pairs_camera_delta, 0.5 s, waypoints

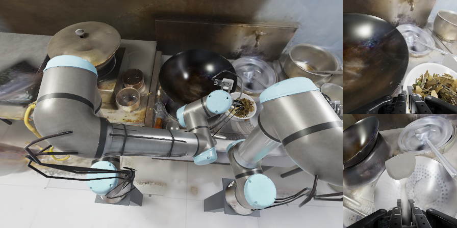R 606 27 876, -46 -4 89, 89 -6 45, 16. L 264 -63 856, 37 -8 93, 90 26 -34, 5. Camera 888, 2 -51 -86

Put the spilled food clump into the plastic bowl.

R: position x=-3 y=+62 z=+93 rotation rx=+3.5 ry=-1.1 rz=+2.3 grip=-16 | L: position x=+27 y=+80 z=+116 rotation rx=+0.2 ry=+0.8 rz=+0.4 grip=-5
